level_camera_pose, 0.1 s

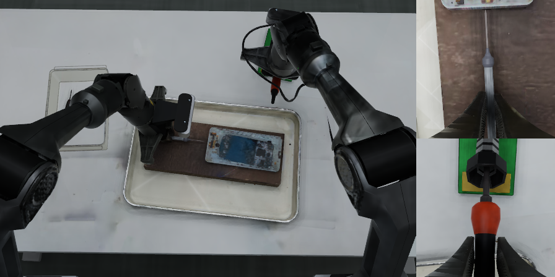R 147 795 445, 5 97 24, 98 0 -22, 19. L -85 861 326, 31 95 -3, -13 2 -99, 7. Camera 904, 0 94 35, 100 0 0
R537699361505597524598500478019 L479715331531595497487502401007

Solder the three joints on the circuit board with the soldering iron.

R537701364505597523598500478000 L478717330530595495486499401000
